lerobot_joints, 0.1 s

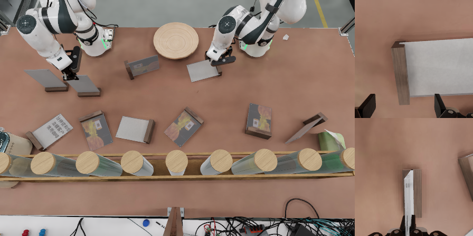R joints 11 -32 -11 -165 -8 134 -84, 328 -513 184, 0 0 -100, 100 5 0, 7. L joints -55 -11 -1 -158 -14 133 -56, 154 242 120, -27 8 -96, 16 -98 -12, 81. Camera 874 19 1046, -35 0 -94, -1 100 0
{"right_j1.pos": 11.2, "right_j2.pos": -31.6, "right_j3.pos": -10.7, "right_j4.pos": -164.5, "right_j5.pos": -8.0, "right_j6.pos": 133.5, "right_j7.pos": -84.4, "right_grip.pos": 8, "left_j1.pos": -54.7, "left_j2.pos": -11.4, "left_j3.pos": -1.5, "left_j4.pos": -158.2, "left_j5.pos": -13.5, "left_j6.pos": 133.0, "left_j7.pos": -55.7, "left_grip.pos": 90}

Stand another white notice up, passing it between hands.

{"right_j1.pos": 10.7, "right_j2.pos": -29.5, "right_j3.pos": -11.0, "right_j4.pos": -163.1, "right_j5.pos": -7.8, "right_j6.pos": 134.2, "right_j7.pos": -83.4, "right_grip.pos": 0, "left_j1.pos": -54.2, "left_j2.pos": -9.7, "left_j3.pos": -0.7, "left_j4.pos": -159.7, "left_j5.pos": -15.7, "left_j6.pos": 135.8, "left_j7.pos": -55.3, "left_grip.pos": 90}
